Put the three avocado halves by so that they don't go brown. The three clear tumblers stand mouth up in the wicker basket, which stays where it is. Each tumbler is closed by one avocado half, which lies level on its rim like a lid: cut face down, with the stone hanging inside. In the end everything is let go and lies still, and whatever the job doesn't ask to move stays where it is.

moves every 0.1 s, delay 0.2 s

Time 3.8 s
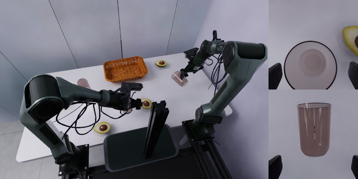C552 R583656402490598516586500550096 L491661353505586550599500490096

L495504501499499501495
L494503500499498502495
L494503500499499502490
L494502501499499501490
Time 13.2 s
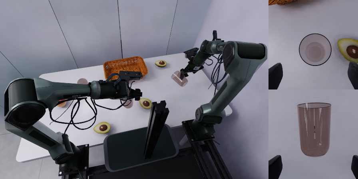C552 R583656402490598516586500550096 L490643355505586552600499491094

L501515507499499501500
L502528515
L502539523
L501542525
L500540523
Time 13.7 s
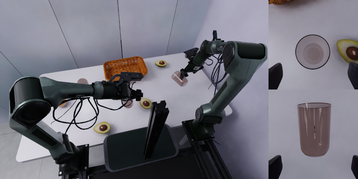C552 R583656402490598516586500550096 L491648357506585552600499490094

L499532518
L499526514
L498516509
L498510505
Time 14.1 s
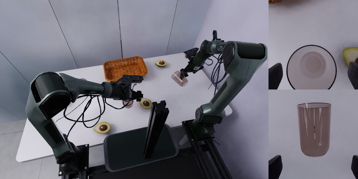C552 R583656402490598516586500550096 L492659364505586552600499491094

L497506503499500500495
L497505502499499500495
L496505502499499501490
L496504501499499501490
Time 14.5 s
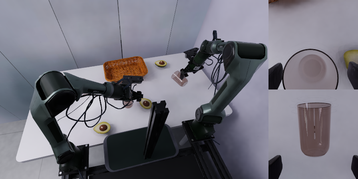C552 R583656402490598516586500550096 L492661365506585552600499490092

L496504501500499501490
L497503501500500501490
L499502500500500501490
L500501500500500500490
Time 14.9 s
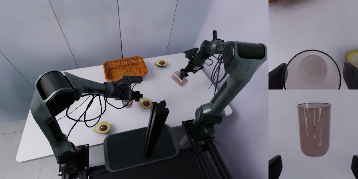C552 R583656402490598516586500550096 L491662365506586551600499491078

L500500500500500500490
L500500500500500500490
L500500500500500500490
L500500500500500500495
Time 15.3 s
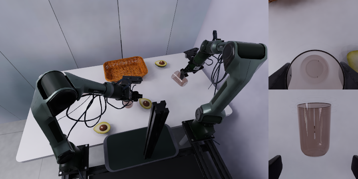C552 R583656402490598516586500550096 L491662365505586551600500491068

L500500500500500500495
L500500500500500500495
L500500500500500500505
hold
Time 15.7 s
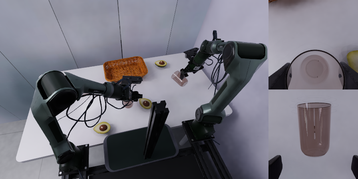C552 R583656402490598516586500550096 L491662365505586551600500491068

hold
L500495501
L500491501
L500479505
L500466509501498500500
L497453525501497500500
L494447539501496500500
L488449553500497500500
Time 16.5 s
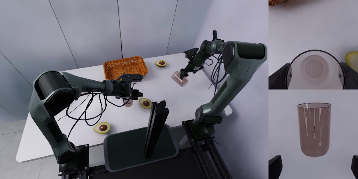C552 R583656402490598516586500550096 L491659366505586550599501490068

L483454561500497500500
L477462564
L474467564
L469468561
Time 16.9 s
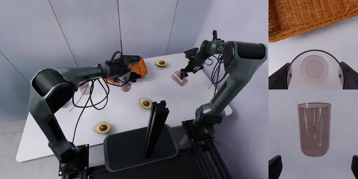C552 R583656402490598516586500550096 L487642385502586552600501495068

L466467559500502499500
L466469551501504498500
L468471544501505498500
L476477531501505498500
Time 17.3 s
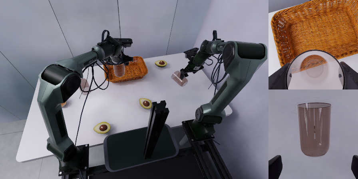C552 R583656402490598516586500550096 L477633406501586551600501496068

L483481522502504498500
L494487511501503498500
L500491505
L503493501
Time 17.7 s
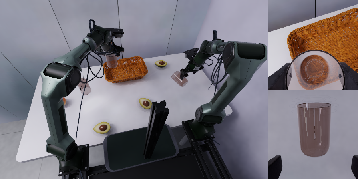C552 R583656402490598516586500550096 L467628417503586552600501492068

L504493500
L504493501
L503493501
L503494501
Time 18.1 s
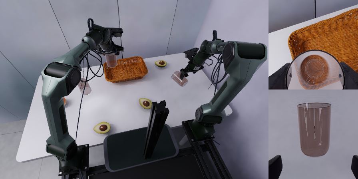C552 R583656402490598516586500550096 L467628418504586551600501491068

L502496500
L501496500
L500497500
L500498500
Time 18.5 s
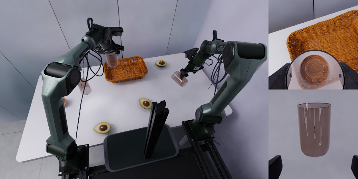C552 R583656402490598516586500550096 L467627418505586551600499491068

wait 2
L500507503
L501516506
L502531511
L503545515
R499508502 L502555514
R497516505 L500557512
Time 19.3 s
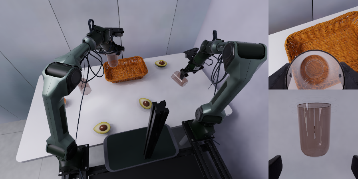C552 R583656402490598516586500550096 L469630420506585552600499490068

R495530507 L499550508
R493541509500498500500 L499544505
R491543509 L499534503
R491541508 L498527503
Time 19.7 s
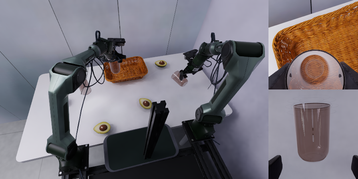C552 R584661403490598517587500550096 L469647422507586551600498490068

R493532506 L498520502
R495525505 L498516502
R496515503 L498511501
R496508502 L498509501
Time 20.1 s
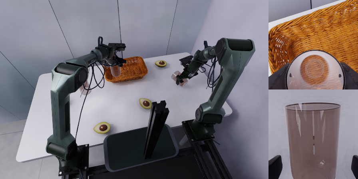C552 R582673405490598516586500550096 L470654423507585551600498490068

R496504500499498500495 L498507501500500502518
R496503499499498500495 L498507500500500502518
R496503499499499500490 L498507500500500501511
R496503500499499500490 L497507500
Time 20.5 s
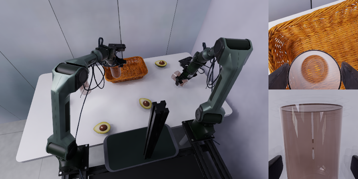C552 R582676406490598517586500550093 L469654423506585552600498491078

R497502500499499500490 L498507500
R499501500500499500490 L499506499
R500500501500500500490 L499504499
R500500501500500499490
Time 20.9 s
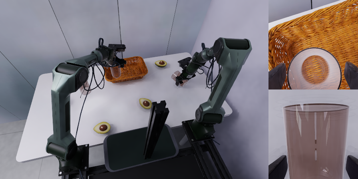C552 R581676405490598516586501551079 L469655423506585552600499490084

R500500501500500500490
R500499501500500500490
R501499501500500500490
R501499500500500500490
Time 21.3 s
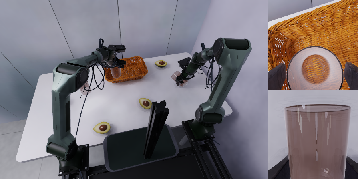C552 R581677405490598516586501552066 L469656423506585552600499490084

R501499500500500500495
R501500500500500500495
R501500500500500500495
R501500500500500500505
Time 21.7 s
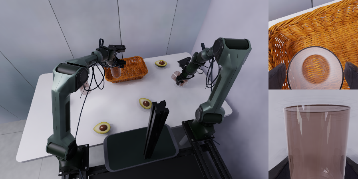C552 R581677405490598516586501552064 L469656423506585552600499490084

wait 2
R499495500 L500495498
R499491500 L500490496
R495478501501499501500 L500479491
R492466502502498502500 L499468486
R475455503505493507500 L503450478500500496500
R459450504508489511500 L508438472499500492500
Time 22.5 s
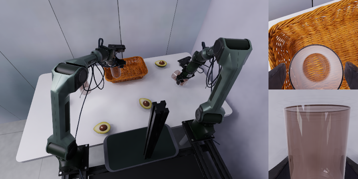C552 R580674406489598516585501552064 L468654422506585552600499491084

R442450504511484516500 L524434468498502483500
R432452504514481519500 L538436466497504475500
R428451503517480520500 L552441469496508468505
R428449503519480521500 L560445472497511465505
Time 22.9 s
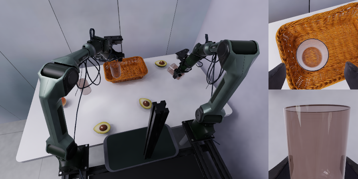C552 R568660407476595521578506562064 L470636415514584552599489492084

R430446500520480521500 L565447479498515464505
R433445497521481521500 L568447484500517464500
R441447494520483519500 L564452491502518468500
R449449493519486517500 L559459495503518472500
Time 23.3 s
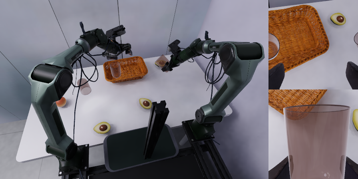C552 R546644410451581532561506579064 L489620407549575545587453484089

R462459492515490513500 L546472497503515479500
R471467493511492510500 L535479497503513483500
R483480494506495507500 L521486497502508490500
R491489495503497504500 L513490497502505494500
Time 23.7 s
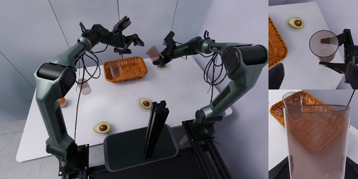C552 R531630409434565538549499587064 L505609407574556537566431471090

R495493495502499502500 L507492497501503497500
R496494495 L505493497501503498500
R496495495 L505494497501503498500
R497496497 L505494497500503498500
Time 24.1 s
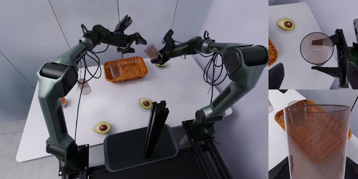C552 R528627409431561538546497588064 L508608407578551535561428468090

R498497498 L504496497
R499498499 L503498498
L501499498
hold
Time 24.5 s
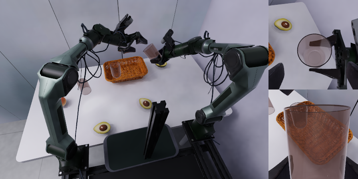C552 R528626408430560538546497589064 L509607406580550534560427466090

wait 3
L505503502
L511507504
L520513508501500501500
L527516511
L529516513
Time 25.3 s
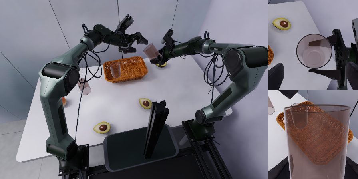C552 R528626408430560538546497589064 L511608406580550532559427466090

L526516513
L520513511
L515510509
L509506506
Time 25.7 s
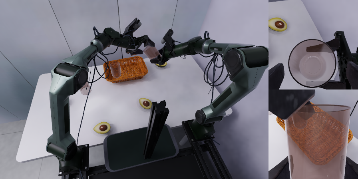C552 R528626408430560539546497589064 L520613409581550532559427465090

L504502505
L501500504501499501495
L501500503501499501495
L500501502501499501490
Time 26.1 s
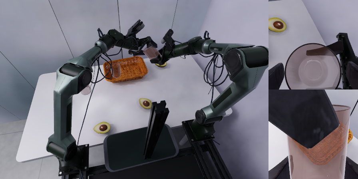C552 R528626408430560539546497589064 L523615411581550532559427465089

L500501501501499501490
L500501501501499501490
L500501501500499501490
L500501500500500500490
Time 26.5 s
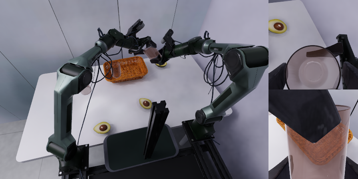C552 R528626408430560539546497589064 L523615411580550533559428465077

L500501500500500500490
L501499499500501500490
L501499499500501499495
L501500499500500499495
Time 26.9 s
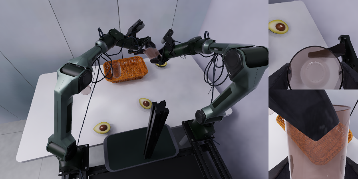C552 R528626408430560539546497589064 L523615412580551533560428465068

L501500499500500500495
L501500499500500500505
hold
hold
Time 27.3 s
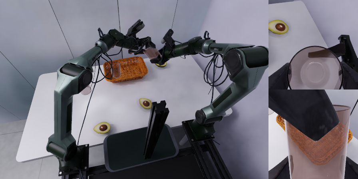C552 R528626408430560539546497589064 L523615412580550533560428465068

R500500500499499501528
R500500500499499501528
R500500499499500501518
L499498501
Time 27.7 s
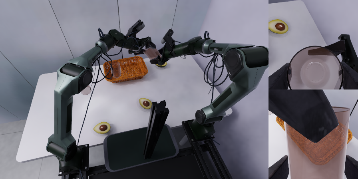C552 R528626408430560539546497589081 L523616411580551533560428465068

L498498502
L498498502
L498498502
R504497496 L494497502501500501500
R508493493499499500500 L490497502
R510495479492498498500 L481497504504500504500
